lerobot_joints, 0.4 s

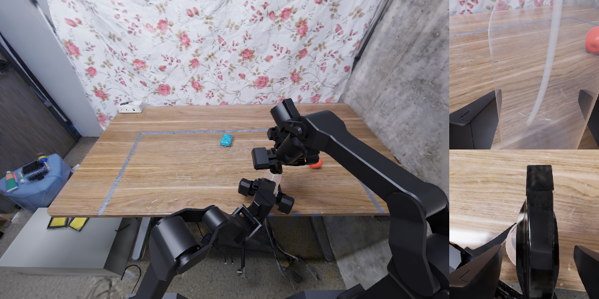R joints 19 99 93 -63 5 13, 379 -135 185, 37 4 -93, 10 -100 -1, 53. L joints -52 124 56 53 -24 -6, 382 -129 66, 86 -45 -24, -47 -88 -1, 53. Camera 10 33 644, 69 1 -72, -1 -100 -2
{"right_j1.pos": 19.1, "right_j2.pos": 98.7, "right_j3.pos": 93.5, "right_j4.pos": -63.4, "right_j5.pos": 4.8, "right_j6.pos": 12.6, "right_grip.pos": 61, "left_j1.pos": -52.3, "left_j2.pos": 124.1, "left_j3.pos": 56.4, "left_j4.pos": 52.5, "left_j5.pos": -23.8, "left_j6.pos": -5.6, "left_grip.pos": 62}

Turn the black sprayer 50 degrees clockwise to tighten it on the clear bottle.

{"right_j1.pos": 19.0, "right_j2.pos": 98.9, "right_j3.pos": 92.5, "right_j4.pos": -62.2, "right_j5.pos": 4.8, "right_j6.pos": 12.6, "right_grip.pos": 57, "left_j1.pos": -52.3, "left_j2.pos": 124.1, "left_j3.pos": 56.4, "left_j4.pos": 52.5, "left_j5.pos": -23.8, "left_j6.pos": -5.6, "left_grip.pos": 15}
